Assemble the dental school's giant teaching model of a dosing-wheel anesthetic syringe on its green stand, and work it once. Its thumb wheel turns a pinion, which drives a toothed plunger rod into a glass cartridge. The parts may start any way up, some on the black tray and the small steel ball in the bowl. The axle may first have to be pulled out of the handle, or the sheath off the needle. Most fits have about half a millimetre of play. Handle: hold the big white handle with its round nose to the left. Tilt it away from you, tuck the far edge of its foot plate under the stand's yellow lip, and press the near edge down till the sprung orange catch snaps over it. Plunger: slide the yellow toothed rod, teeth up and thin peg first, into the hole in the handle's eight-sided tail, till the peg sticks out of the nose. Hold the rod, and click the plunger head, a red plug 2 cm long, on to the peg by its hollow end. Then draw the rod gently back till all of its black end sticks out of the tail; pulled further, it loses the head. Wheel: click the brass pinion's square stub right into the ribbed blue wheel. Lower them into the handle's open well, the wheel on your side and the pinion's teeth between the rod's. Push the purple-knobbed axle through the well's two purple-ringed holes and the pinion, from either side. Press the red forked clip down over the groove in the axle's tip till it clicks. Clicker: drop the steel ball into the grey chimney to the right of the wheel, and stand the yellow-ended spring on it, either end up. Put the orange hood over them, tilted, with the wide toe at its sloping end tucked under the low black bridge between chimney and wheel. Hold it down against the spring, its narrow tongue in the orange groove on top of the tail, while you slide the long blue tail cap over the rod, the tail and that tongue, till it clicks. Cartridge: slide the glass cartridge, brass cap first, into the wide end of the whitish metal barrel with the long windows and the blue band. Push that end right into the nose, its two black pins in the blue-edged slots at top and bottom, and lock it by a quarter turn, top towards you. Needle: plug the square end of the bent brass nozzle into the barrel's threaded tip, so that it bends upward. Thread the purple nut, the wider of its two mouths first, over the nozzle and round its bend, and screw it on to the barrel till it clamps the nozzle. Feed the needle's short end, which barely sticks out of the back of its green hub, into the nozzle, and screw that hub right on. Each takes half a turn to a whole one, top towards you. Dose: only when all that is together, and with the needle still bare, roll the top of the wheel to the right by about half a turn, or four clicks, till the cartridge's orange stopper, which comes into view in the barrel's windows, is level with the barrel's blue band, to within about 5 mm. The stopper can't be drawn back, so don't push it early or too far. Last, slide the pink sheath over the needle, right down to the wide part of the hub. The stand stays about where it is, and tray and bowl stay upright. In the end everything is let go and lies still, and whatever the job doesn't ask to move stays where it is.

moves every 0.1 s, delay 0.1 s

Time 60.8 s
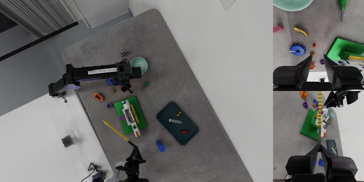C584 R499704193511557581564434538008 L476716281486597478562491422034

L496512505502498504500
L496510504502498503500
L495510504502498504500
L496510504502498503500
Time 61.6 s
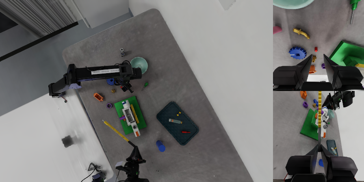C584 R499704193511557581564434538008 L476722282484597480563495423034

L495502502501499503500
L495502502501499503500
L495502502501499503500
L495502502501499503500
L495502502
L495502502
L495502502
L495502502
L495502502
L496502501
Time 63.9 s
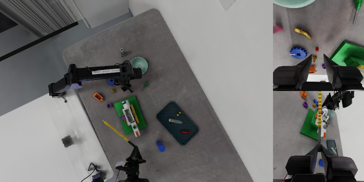C584 R499704193511557581564434538008 L475722283482596481564497423034

hold
L500495500501508499500
L501490500502516498500
L502486499502521498500
L502487498501523499500
L501488499501523499500
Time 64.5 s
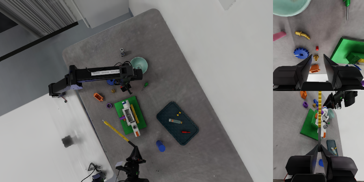C584 R499704193511557581564434538008 L476718283481597486550497413034

L500488499502523498500
L501487499502523496500
L503486498502523495500
L503489498501523496500
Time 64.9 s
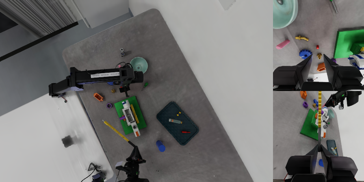C584 R499704193511557581564434538008 L476715283481598494524498403034

L501494497502523498500
L499502497501523501500
L498507497501523503500
L498511498501523504500
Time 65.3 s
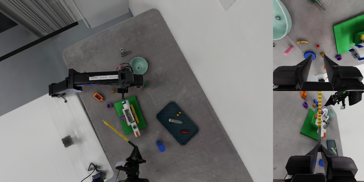C584 R499704193511557581564434538008 L476714283481598501497500400034

L498514498501523505500
L499513498500521504500
L499511498500519502500
L500509498500516501500
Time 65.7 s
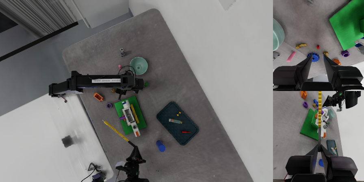C584 R499704193511557581564434538008 L475718283476597507471500404034

L501506497500514500500
L501504497499514499500
L501505498499514500500
L502504498499511500500
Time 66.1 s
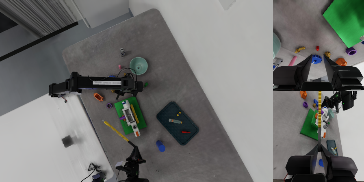C584 R499704193511557581564434538008 L474722283476596512455500411034

L502501497500507499500
L501499497499503499500
L502498497
L501497498
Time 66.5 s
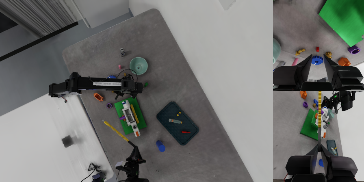C584 R499704193511557581564434538008 L474723283476596514449500414034

L501497498
L501498498
L501498498
L501498498
L501498498
L501498498
L501498498
L502498498
L501498498
L501499498
L501499498
L501499498
L501499498
L501499498
L501499498
L501499499
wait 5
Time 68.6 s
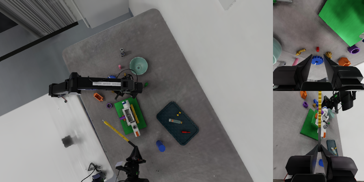C584 R499704193511557581564434538008 L474723282477596514448500414034

hold
hold
L499508501
L498514501
L499515501500499500500
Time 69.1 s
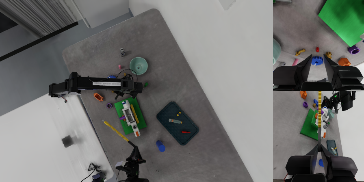C584 R499704193511557581564434538008 L474724282477596513449499414034

L500513501
L500511502
L499510502
L500509501501499500500
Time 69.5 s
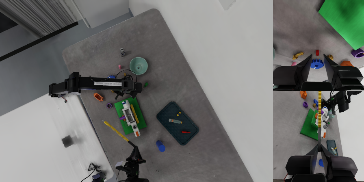C584 R499704193511557581564434538008 L473729283477596513449499414034

L500509501
L500507501
L498508501500499500500
L498509501
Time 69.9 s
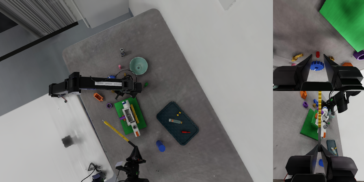C584 R499704193511557581564434538008 L473731283477596513449500414034

L499506501
L501503500
L500502500501499500466
L500501500501499500466
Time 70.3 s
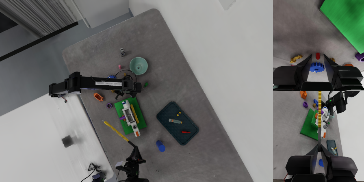C584 R499704193511557581564434538008 L473732283477596513450500414028

L500502500501499501481
L499502500500500501489
L499502500500500501490
L498503500500500501490
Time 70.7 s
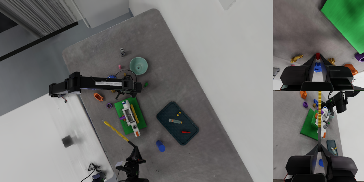C584 R499704193511557581564434538008 L474732283477597513450500413012

L498503500
L498503500
L498503500
L498503500
L499502500
L499502500
L499502500
L499502500
L499502500
L499502500
L499502500
L499502500
L499502500
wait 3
R507494487495503502493 L500490499497500500490
R514489475491507504493 L500477498494500499490
R513492477491506504493 L500477498494500499490
R510495478490508505493 L499483497489501498490
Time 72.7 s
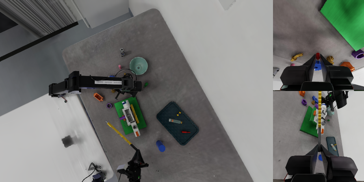C584 R503701188514562578568437538008 L473729283477597509451496413012

R511494476489512506493 L500489495483502496490
R516490470488513507493 L501490494481503494490
R517489466487512508493 L503490495481504493490
R510494477490507506493 L503492494487503494490
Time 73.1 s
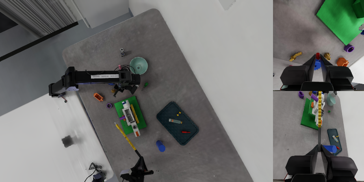C584 R508698178518572567577447536008 L473725282481598490450481416012

R509498476490507507493 L503493494487503493490
R514499470489508509493 L503492493485503492490
R512499474491506506493 L504492495488503493490
R510505475491505507493 L504492496489503492490
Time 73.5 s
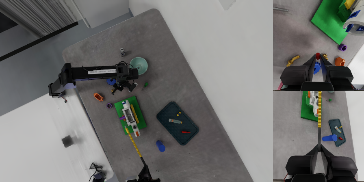C584 R514696169518581556585459533008 L473723280487595473446470421012

R513509471489505509493 L503492494487503490490
R512509474490504508493 L503492494488503491490
R510513474490503508493 L505491496489503490490
R511517473490502510493 L504491494488503489490
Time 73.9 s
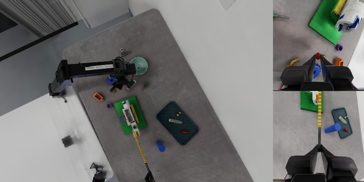C584 R518699160513588546590471532008 L474722279495591460442464427012

R511517474490502509493 L504491494489503489490
R510517474490501509493 L504491495489503488490
R511518472490501511493 L504491494488503487490
R510517475491500510493 L504491495490503488490
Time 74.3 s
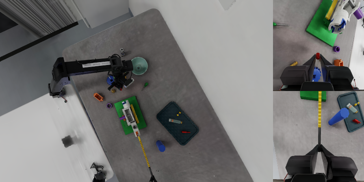C584 R524705150503594535594485531008 L474720278504585447436461433012

R504517486493497509493 L505490495489503486490
R502518495494494508493 L505489493488504484490
R500513499495496506493 L506488494486504482490
R498505498497498503493 L506488494487504481490
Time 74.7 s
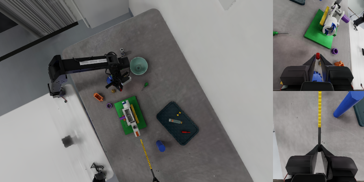C584 R526712146493596528594497534008 L474718276514575435429462441012

R498500498 L505488493487504480490
R498500498 L505487493488504479490
R498500498 L505487494489505479490
R498500498 L505487494489505479490
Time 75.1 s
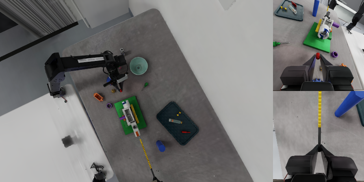C584 R526712146492596527594498535008 L475716274526559424420470449012

R498500498 L505488494489506479490
R498500499 L504488494490507479490
R499501499 L503490494490507479490
L502491493489506480490
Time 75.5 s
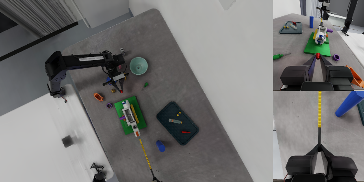C584 R526712145491596526594499535008 L477713272533541415411484458012

L503492491492504485490
L504493490495502490490
L505494490498502493490
L504494491498502495490
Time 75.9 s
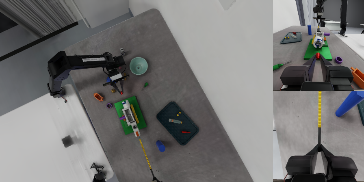C584 R526712145491596526593499536008 L477712269535529411407495462012

L503493491498501496490
L503494491497501496490
L504494492497501496490
L502494495498500497490
